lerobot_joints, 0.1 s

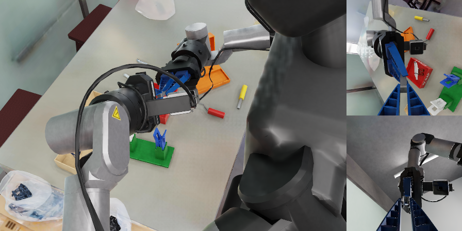R joints -16 -41 24 -82 -150 78 5, 298 -54 298, -1 96 28, -90 -13 42, 12. L joints -51 59 -35 -121 -75 -59 8, 300 -19 322, -8 -80 -59, -42 56 -71, 9. Camera 85 414 937, 22 -53 -82, -92 -38 0
{"right_j1.pos": -16.0, "right_j2.pos": -40.7, "right_j3.pos": 23.7, "right_j4.pos": -82.0, "right_j5.pos": -150.4, "right_j6.pos": 78.1, "right_j7.pos": 5.5, "right_grip.pos": 12, "left_j1.pos": -50.7, "left_j2.pos": 58.6, "left_j3.pos": -34.8, "left_j4.pos": -121.1, "left_j5.pos": -75.2, "left_j6.pos": -59.4, "left_j7.pos": 7.7, "left_grip.pos": 9}

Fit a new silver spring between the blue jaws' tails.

{"right_j1.pos": -15.7, "right_j2.pos": -40.6, "right_j3.pos": 23.7, "right_j4.pos": -82.1, "right_j5.pos": -150.6, "right_j6.pos": 78.0, "right_j7.pos": 5.8, "right_grip.pos": 27, "left_j1.pos": -50.5, "left_j2.pos": 58.5, "left_j3.pos": -34.7, "left_j4.pos": -121.1, "left_j5.pos": -75.4, "left_j6.pos": -59.4, "left_j7.pos": 7.7, "left_grip.pos": 0}
